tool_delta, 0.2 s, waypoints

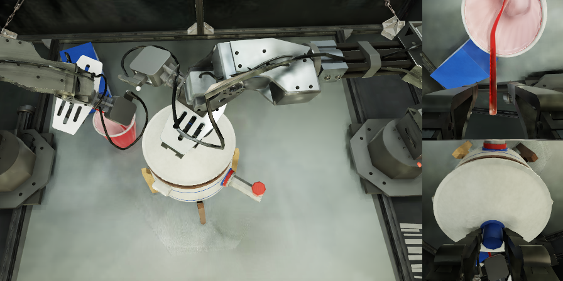R -43 510 271, -30 94 16, -49 0 -87, 25. L -291 621 406, -24 89 38, -31 29 -90, 36. Camera 778, 0 90 44, 100 0 0

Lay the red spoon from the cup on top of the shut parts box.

R500500500500500501475 L500500500500499501501
